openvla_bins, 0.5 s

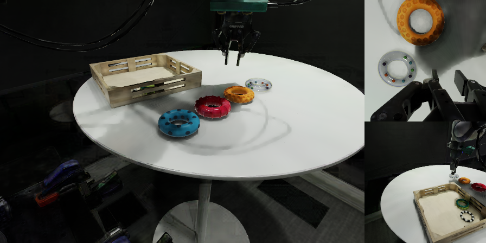R 157 -188 660, 1 85 53, -93 -19 33, 32. Camera 274, -2 -85 -53

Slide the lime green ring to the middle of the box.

17 123 123 129 157 145 94
